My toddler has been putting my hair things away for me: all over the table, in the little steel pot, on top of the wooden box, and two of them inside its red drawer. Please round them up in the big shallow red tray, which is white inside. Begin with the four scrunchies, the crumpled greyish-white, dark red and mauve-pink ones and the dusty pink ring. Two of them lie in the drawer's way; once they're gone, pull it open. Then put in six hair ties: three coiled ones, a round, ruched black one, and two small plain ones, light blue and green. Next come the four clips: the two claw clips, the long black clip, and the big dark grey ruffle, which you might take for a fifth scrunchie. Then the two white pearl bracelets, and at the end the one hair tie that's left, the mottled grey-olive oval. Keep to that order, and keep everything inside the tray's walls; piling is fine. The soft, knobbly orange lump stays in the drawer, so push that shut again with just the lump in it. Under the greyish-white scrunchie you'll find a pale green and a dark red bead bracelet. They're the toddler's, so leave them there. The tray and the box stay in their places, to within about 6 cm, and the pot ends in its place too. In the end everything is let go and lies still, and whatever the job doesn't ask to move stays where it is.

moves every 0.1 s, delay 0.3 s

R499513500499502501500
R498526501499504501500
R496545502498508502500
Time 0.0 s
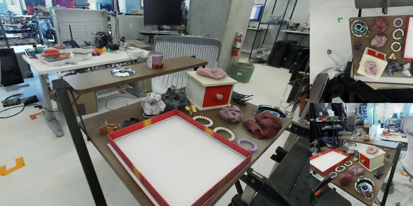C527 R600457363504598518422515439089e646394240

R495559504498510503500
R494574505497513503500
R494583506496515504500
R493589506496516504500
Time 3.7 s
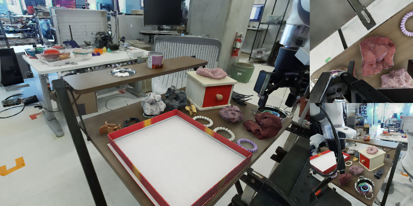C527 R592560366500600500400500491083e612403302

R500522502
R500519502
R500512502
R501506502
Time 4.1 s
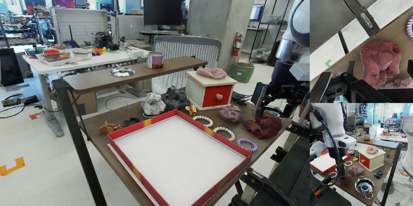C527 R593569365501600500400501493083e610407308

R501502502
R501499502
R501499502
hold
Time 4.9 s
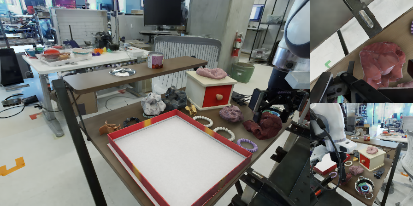C527 R592573366501600500400501493082e609410311

R501499500500500500460
R500499499500500500460
R500499499500500500460
R500499499500500500460
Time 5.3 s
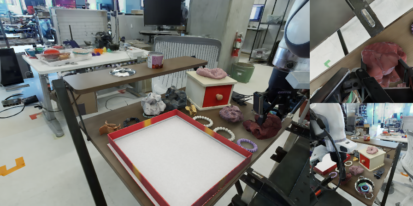C527 R593573366501600500400501492045e609410311

R500499499500500500460
hold
hold
hold
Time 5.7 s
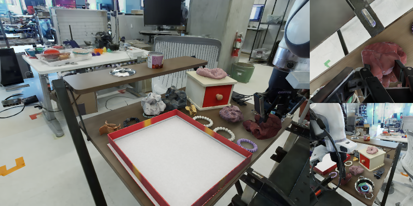C527 R593573366501600500400501492040e609410311

hold
R500490499
R500480499
R500468499
R501458497
R503464494
R504474492
R504486490
R504494490
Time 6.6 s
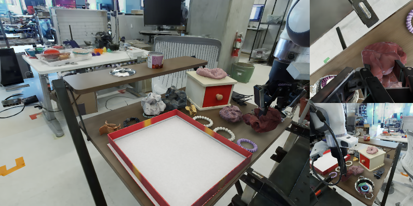C527 R592566368499600501400499492040e611407308

R504498491
R503498494
R502498497
R501497499
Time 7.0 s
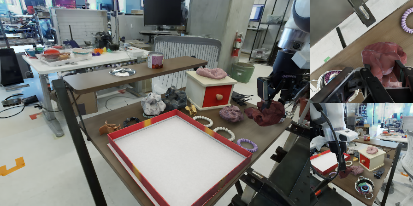C527 R592562367499600501400499492040e612404303

R500498500
hold
hold
hold
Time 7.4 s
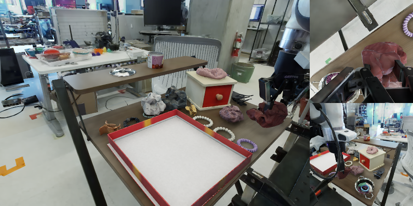C527 R593561366501600500400501491040e612403302

hold
R491494493
R481487487
R464484474
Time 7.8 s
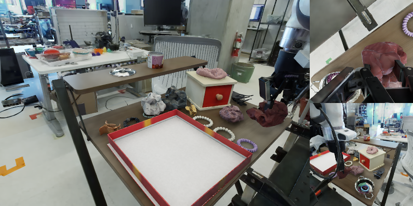C527 R593561366501600500400501492040e612403302

R450482463
R438485452
R431489445
R428493443
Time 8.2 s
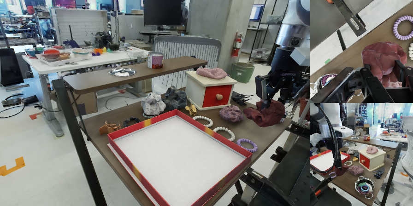C527 R587559362501600500400501492040e611401299

R426495442
R426496443
R425497444
R425499446
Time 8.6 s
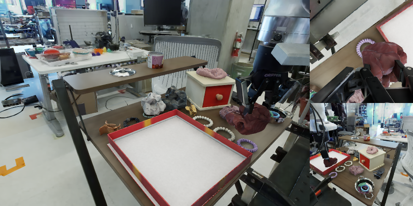C527 R565555346501600500400501491040e606399290

R423502449
R427510455
R432520461
R448532473
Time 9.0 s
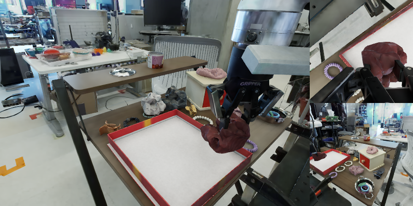C527 R543554327500600500400500491040e600399284

R461541484
R475543495
R482542502
R486538505
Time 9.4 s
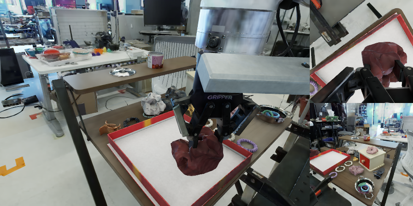C527 R526556313500600500400500491040e592401281

R487534505
R488525504
R488518504
R488512504
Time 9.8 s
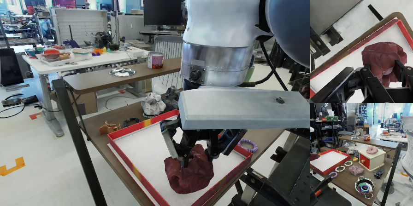C527 R524565312502600500400502492040e584407283

R489509504
R489508504500500502517
R490509503500500502517
R492509502500500502517
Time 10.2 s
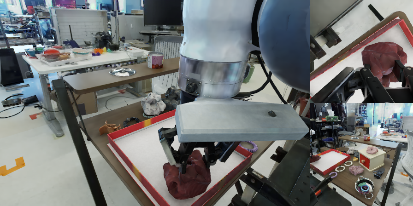C527 R524568312503600500400503492040e582409284

R494508501500500501511
R497505500
R498501500
hold
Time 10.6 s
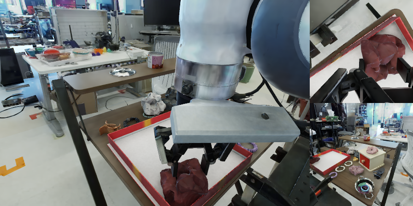C527 R522569313501600500400501492056e580410284

R500497500
R501497500
R502498499
R502498499
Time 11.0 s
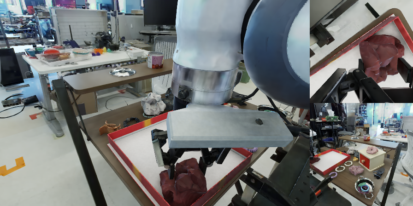C527 R521571313501600500400501492057e579412285

R502498499
R502498499
R502498499
R502498499
R502498499
R502498499
R502498499
R502498499
R502498499
R502499499
R502499499
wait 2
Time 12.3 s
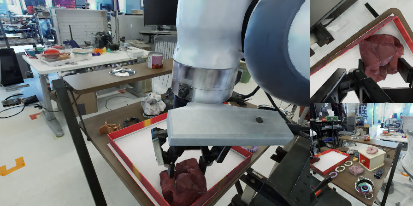C527 R521570313501600500400501492057e580411285

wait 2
R500487500
R500474500
R504468511500498500500
R509466522500497500500
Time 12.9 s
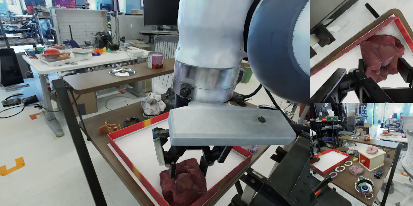C527 R521570313501600500400501492057e580411285

R520471544500493500500
R528476563499489500500
R534480578499486500500
R536482586499485500500
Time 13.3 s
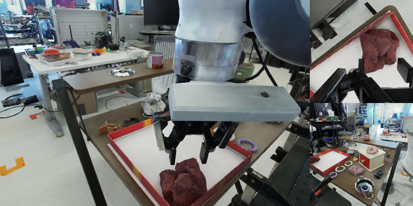C527 R521562316501600500400501491057e585407284

R533482589499484500500
R529482588499483501500
R525482588499483501500
R524483588499483501500
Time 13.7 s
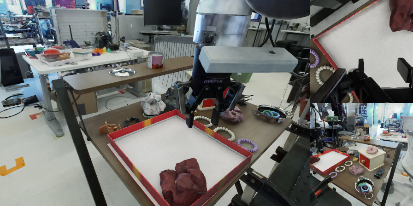C527 R533555339501600501402501481057e594404290

R523485588498483501500
R521488590498483501500
R520491591498483501500
R519493593498484502500
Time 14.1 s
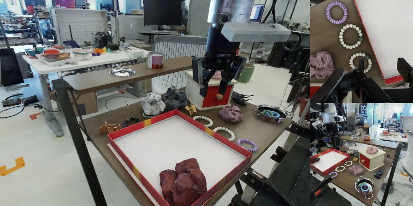C527 R545548365502600502406502466057e601404297

R518495594497484502500
R518495596497484502500
R515497592497484502500
R513499588498485503500
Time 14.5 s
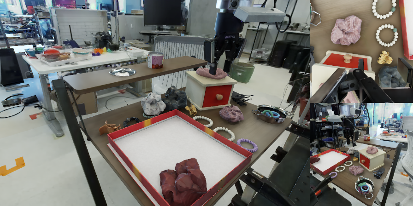C527 R557540391502600502412503453057e605407305

R506510573498487503495
R501520560498489503495
R493523540498492503500
R488521525498494503500
